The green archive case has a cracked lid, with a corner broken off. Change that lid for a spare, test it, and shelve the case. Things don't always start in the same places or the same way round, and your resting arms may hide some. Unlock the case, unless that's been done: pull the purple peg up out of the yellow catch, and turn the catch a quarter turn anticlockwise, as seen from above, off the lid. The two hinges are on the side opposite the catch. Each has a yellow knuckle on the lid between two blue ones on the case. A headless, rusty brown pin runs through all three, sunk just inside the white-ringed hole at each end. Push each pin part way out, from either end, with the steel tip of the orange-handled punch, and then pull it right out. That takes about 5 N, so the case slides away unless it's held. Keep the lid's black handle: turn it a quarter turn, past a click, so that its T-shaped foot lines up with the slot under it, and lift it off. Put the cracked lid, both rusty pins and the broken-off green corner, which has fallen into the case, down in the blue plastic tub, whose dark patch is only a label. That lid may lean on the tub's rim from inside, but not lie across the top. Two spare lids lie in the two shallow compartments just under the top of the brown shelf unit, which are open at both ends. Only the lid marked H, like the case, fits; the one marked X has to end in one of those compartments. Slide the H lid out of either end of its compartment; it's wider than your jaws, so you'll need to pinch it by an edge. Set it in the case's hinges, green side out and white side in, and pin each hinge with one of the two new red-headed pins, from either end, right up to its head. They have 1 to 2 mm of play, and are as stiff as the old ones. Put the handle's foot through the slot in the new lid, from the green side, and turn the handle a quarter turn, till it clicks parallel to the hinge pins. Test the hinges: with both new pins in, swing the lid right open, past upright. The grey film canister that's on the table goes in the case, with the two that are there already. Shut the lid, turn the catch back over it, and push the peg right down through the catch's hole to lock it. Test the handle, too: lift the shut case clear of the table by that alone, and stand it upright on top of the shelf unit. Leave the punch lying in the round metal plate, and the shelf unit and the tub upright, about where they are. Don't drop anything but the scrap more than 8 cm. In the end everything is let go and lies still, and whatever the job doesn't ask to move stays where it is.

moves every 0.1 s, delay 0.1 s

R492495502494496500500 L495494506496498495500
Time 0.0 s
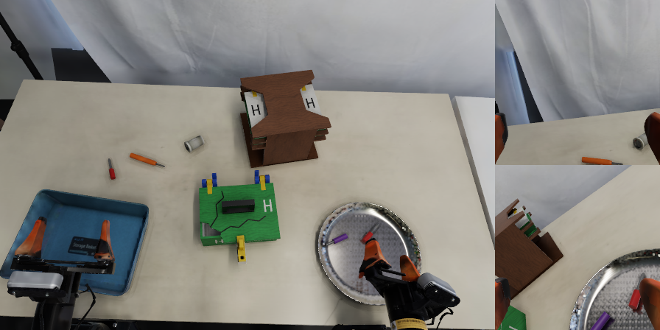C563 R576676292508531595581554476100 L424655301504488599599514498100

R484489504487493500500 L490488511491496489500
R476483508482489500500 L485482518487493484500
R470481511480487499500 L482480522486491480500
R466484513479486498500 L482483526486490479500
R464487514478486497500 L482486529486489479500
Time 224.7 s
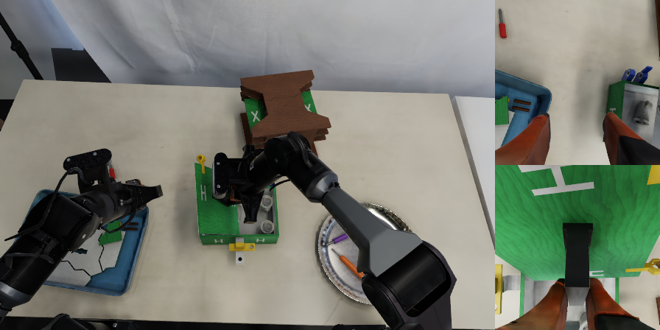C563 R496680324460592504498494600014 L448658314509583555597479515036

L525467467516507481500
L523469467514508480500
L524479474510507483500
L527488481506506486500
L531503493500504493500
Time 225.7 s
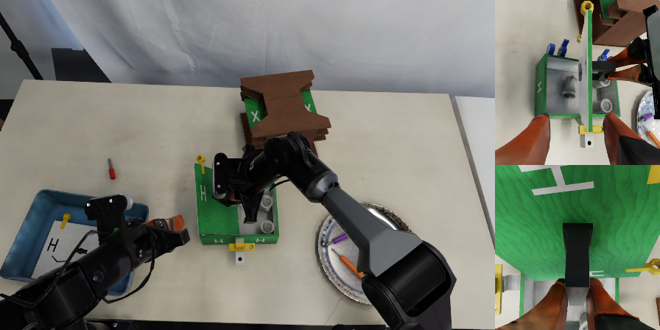C563 R496680324460592504498494600014 L469654299536570562590456498036

L519509505498500501500
L517508505
L515505505499501500500
L514503505
L512501504
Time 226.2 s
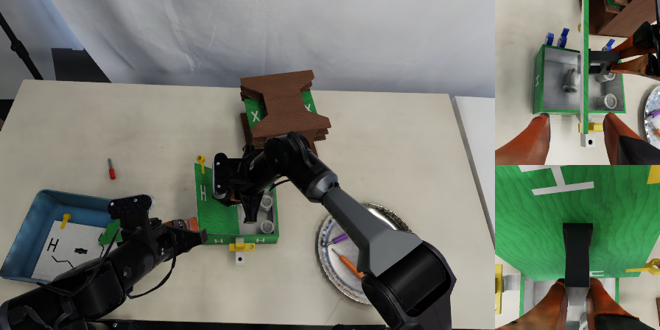C563 R496680324460592504498494600014 L474659300532574559592460500036

L510501505
L510502506
L509503507500500499500
L507503506
L505502505
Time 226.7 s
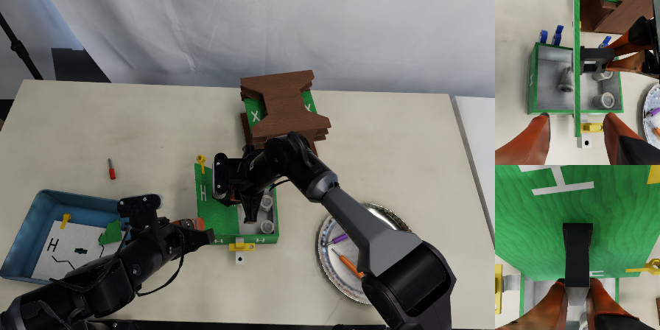C563 R496680324460592504498494600014 L477661301533574559592460499036

L504500504
L503499503
L503499503
L503499503
L503499503
L502498502
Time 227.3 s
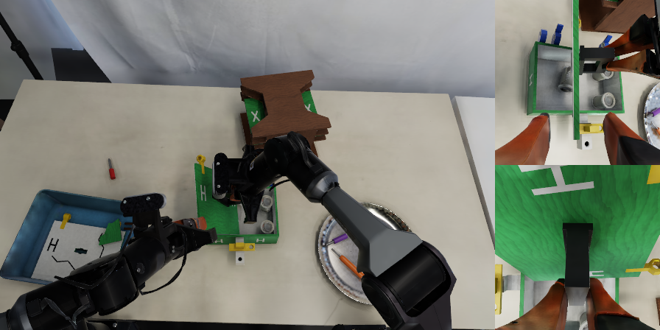C563 R496680324460592504498494600014 L477662301533574558592460499036

L501498502
L501498501
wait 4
L500502502
L500505505
L500507507
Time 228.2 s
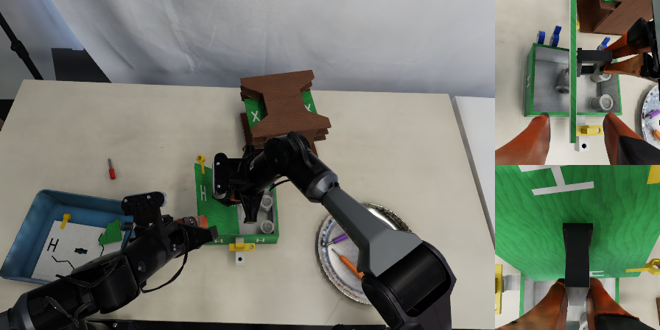C563 R496680324460592504498494600014 L478661302534574559591459499036

L500510507
L501513506
L502515506
L502515506
L502515506
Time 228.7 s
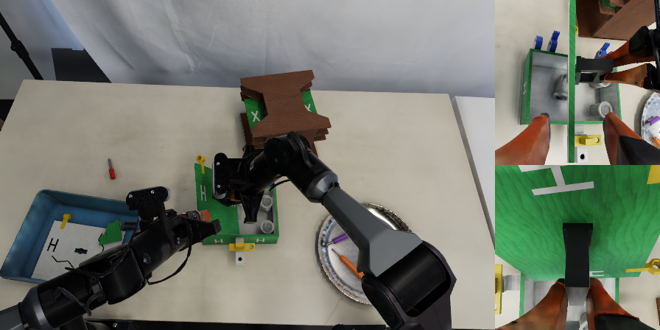C563 R496680324460592504498494600014 L479664306534573560591458500036

L501512504
L501511503
L500510503
L500511504
L500511504
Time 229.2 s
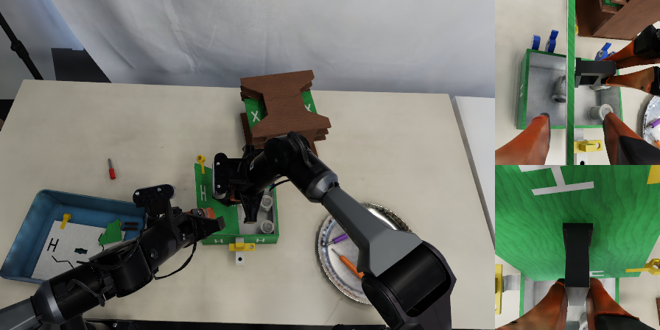C563 R496680324460592504498494600014 L481667308534573559591458500036

L500512504
L499510503
L498507501
L498505500
L497505499
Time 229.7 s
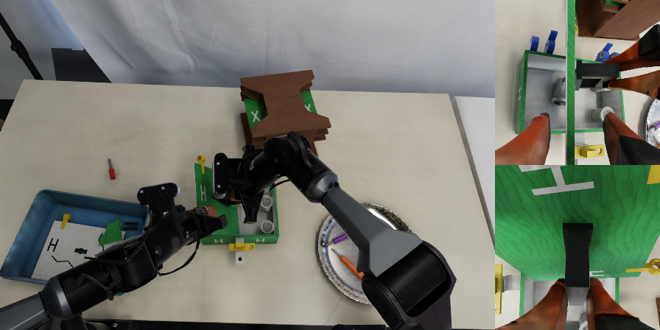C563 R496680324460592504498494600014 L482669309534573559591458499036

L497505499
L497504499
L498503500
L499502500
hold
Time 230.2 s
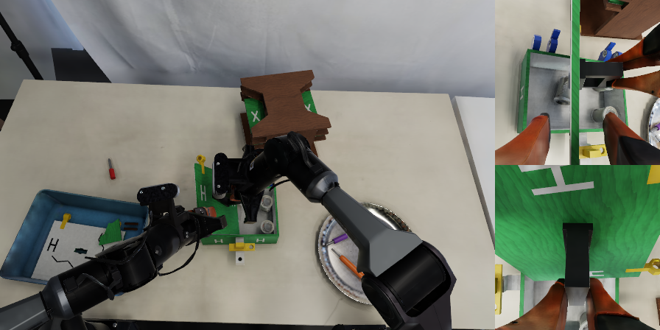C563 R496680324460592504498494600014 L481670309534574559591459500036

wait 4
L500500500500500499464
L500500500500500499464
L500500500500500499479
L500499499500500500495
L500499499500500500495
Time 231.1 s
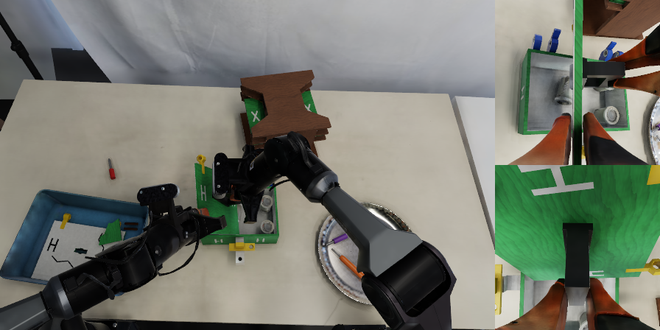C563 R496680324460592504498494600014 L481670309534574559591459499006

L500499499500500500495
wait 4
R500500500500500500525
R500500500500500500525
R500499500500500500519
R498495498
R498493497
R498494497
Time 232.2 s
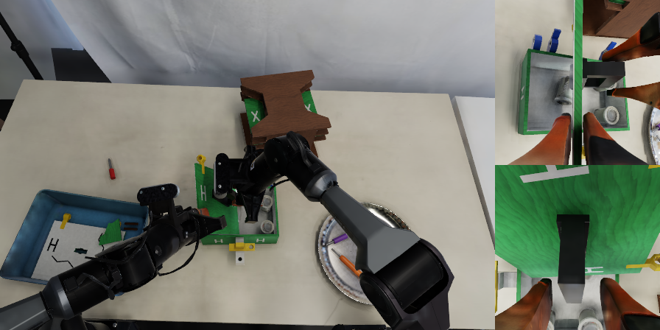C563 R497682325461592504498495600037 L481670309534574559591459499006

R498494497
R502491497
R507489497
R511488498
R515487499
R513489498498500503500
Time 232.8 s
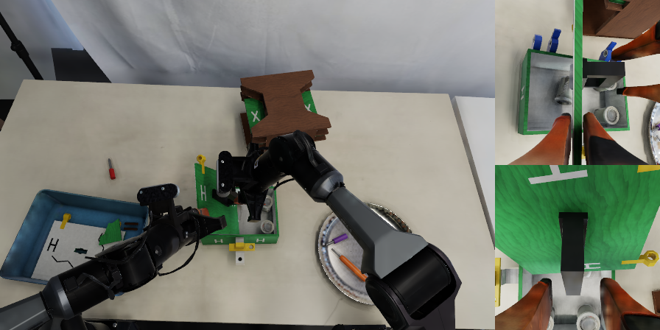C563 R499678324461592506499493600037 L481670309534574559591459499006

R509491497496500506500
R503493496492500512500
R497495495490501516500
R494493497490502520500
R492491499490503521500
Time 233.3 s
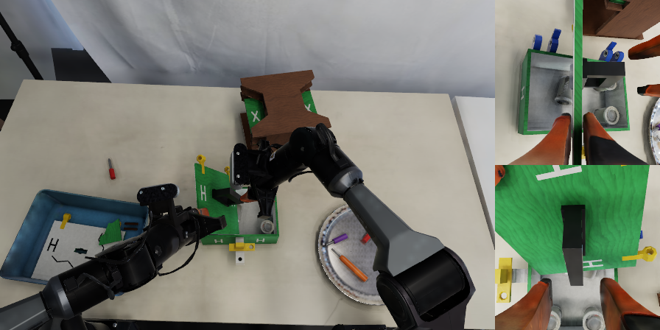C563 R501674324449586500501500600037 L481670309534574559591459499006

R493487504492504522500
R494485508493505523500
R496484511495506523500
R498483514496507523500
R500484515497507520500 L500496500
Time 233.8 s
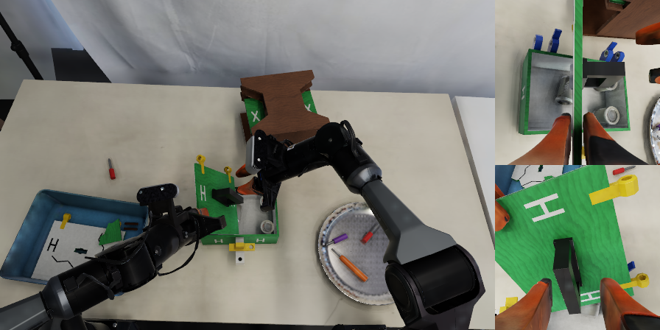C563 R499668327425566500507509599037 L481670309533574559591459500006

R501485516498507518500 L500491500
R501492510498504512500 L500486500
R500498505498502506500 L502482500
R500502501498500503500 L502483503500502494495
R500503499 L502485506499504490495
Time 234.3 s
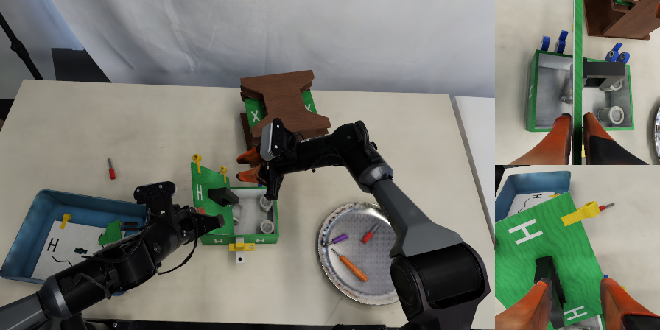C563 R499663332415552506513510599037 L479668309530576558592462502006

R500504499 L501489508499505487495
R500504499 L502490510499506485495
R500503499 L502492510500506485495
L501493511500505485495
L502493510500504485495
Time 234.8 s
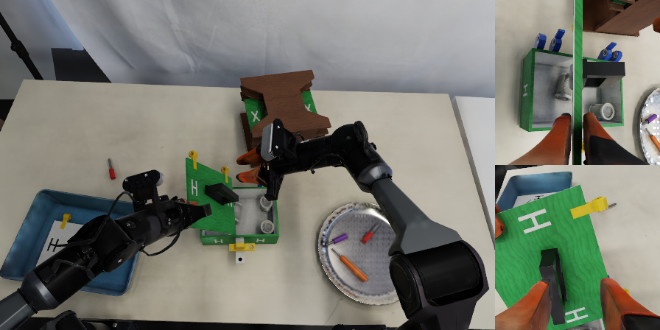C563 R499664332414551505513512598037 L476667312541575551587451501006

L501492511500503485495
L500492511500503485495
L499493512500503486495
L496495514499503486495
L494498515498503485495
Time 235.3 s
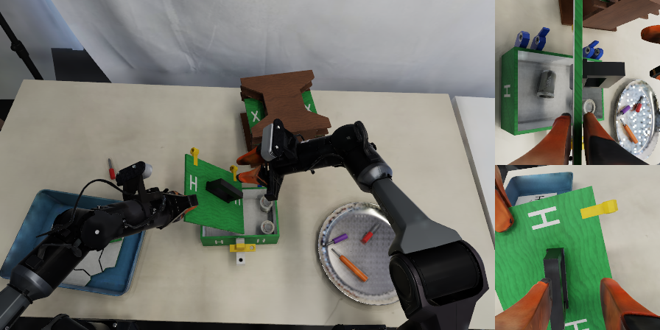C563 R499664332414551505513512598037 L475666314557569544577437499006

L493500516497502485495
L493500515496502485495
L496499511498501489495
L499499507499500493495
L500499505500499496495
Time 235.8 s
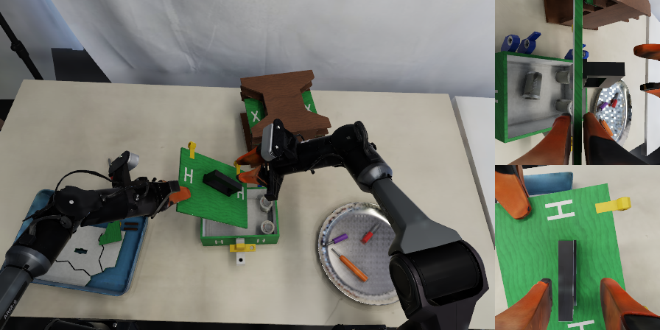C563 R499664332414551505513512598037 L472666319569561539566425500006

L501500504
R497503500 L501501504
R495506500 L501501504
R493507500 L500500504
R494506500 L499500503
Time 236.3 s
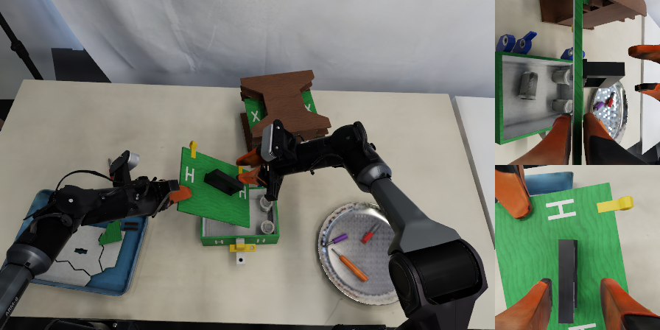C563 R499665332414550504512513598037 L472666319571560538564424500006

R493506501 L499500502
R493506501
R492507501
R493505501
R495503501
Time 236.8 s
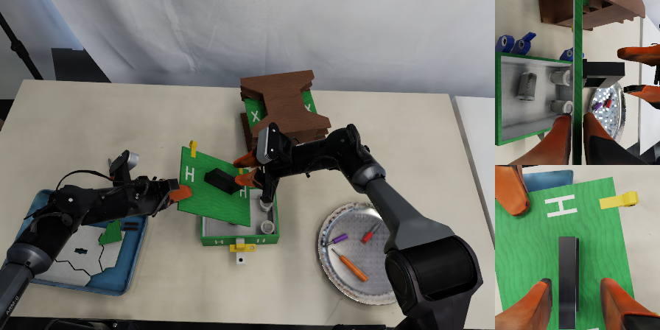C563 R497667332414550504512513598037 L472666319571559538564423501006

R497501501
R498501501
R498501501
R498501501
hold
